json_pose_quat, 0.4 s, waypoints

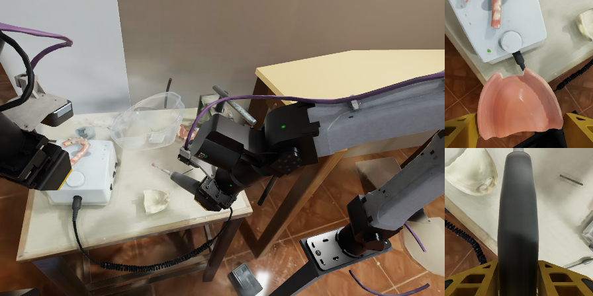R 160 -10 79, 32 27 -91, 67 -74 1, 24. L 192 262 189, 20 -14 -97, -57 -82 0, 60. Camera -105 123 549, 59 -32 -74, -31 -94 16
{"right": {"position": [0.160, -0.010, 0.079], "rotation": [0.073, -0.912, -0.350, -0.201], "gripper": 0.024}, "left": {"position": [0.192, 0.262, 0.189], "rotation": [0.038, 0.947, -0.296, 0.117], "gripper": 0.060}}

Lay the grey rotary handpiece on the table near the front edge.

{"right": {"position": [0.157, 0.005, 0.107], "rotation": [0.150, -0.813, -0.528, -0.196], "gripper": 0.017}, "left": {"gripper": 0.056}}
